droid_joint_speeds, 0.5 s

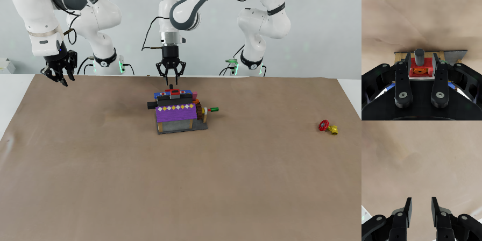R joints 24 -24 -21 -129 -10 108 -51, 441 -414 252, 0 -1 -100, 86 -51 1, 32. L joints -32 -2 -41 -137 51 134 68, 279 -40 90, 58 5 -81, -9 100 0, 40. Camera 1073 -34 853, -60 3 -80, 2 100 3

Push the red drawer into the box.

[0.00, 0.00, 0.00, 0.00, 0.00, 0.00, 0.00, 0.65, 0.02, 0.02, -0.02, 0.01, 0.02, 0.00, -0.01, 0.54]
